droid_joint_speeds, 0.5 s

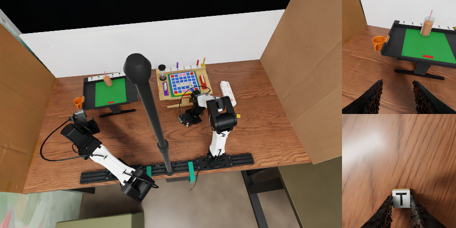R joints 8 104 56 -46 -24 -104, 261 -146 19, -13 38 -92, 93 35 1, 21. L joints 49 40 37 -26 32 16, 235 386 249, 88 22 -42, 24 -97 0, 36. Camera -194 -10 1011, 48 -3 -88, -10 -99 -2

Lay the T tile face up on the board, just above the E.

[-0.04, -0.29, 0.43, -0.36, 0.19, 0.83, 0.90, 0.00, 0.00, 0.00, 0.00, 0.00, 0.00, 0.60]
